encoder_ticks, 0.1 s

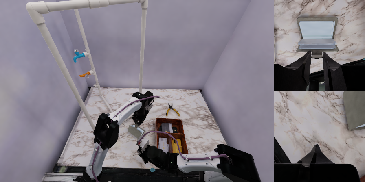R joints 73 87 33 25 19 9, 154 53 68, 53 70 -48, 79 -61 0, 0. L joints -38 122 114 -75 -1 -5, 322 59 114, 10 -4 -99, -54 -84 -2, 20. Camera -85 68 834, 71 0 -71, 2 -100 1
2883,3038,2420,2327,2259,2154,0,1619,3437,3343,1194,2035,1987,20

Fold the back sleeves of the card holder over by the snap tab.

2883,3038,2420,2327,2259,2154,0,1626,3486,3407,1172,2044,1992,0
